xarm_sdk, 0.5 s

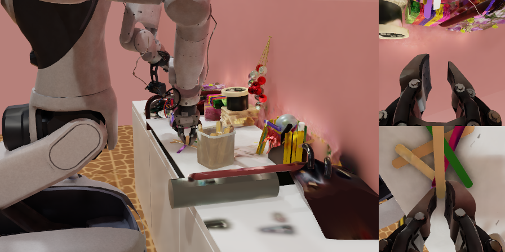R 339 -13 17, 7 27 -96, 97 -24 0, 9. L 381 241 187, 71 42 -57, -50 86 1, 21. Camera 49 -1295 466, 22 93 -29, 97 -23 0
right.set_servo_cartesian([338.7, -13.0, 17.5, -180.0, -16.3, 75.8])
right.set_gripper_position(61)
left.set_servo_cartesian([381.5, 241.2, 186.7, 179.4, 55.3, -150.3])
left.set_gripper_position(138)

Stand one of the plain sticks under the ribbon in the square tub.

right.set_servo_cartesian([338.7, -13.6, 33.5, -179.9, -16.3, 75.8])
right.set_gripper_position(38)
left.set_servo_cartesian([381.5, 241.3, 186.7, 179.5, 55.2, -150.3])
left.set_gripper_position(143)
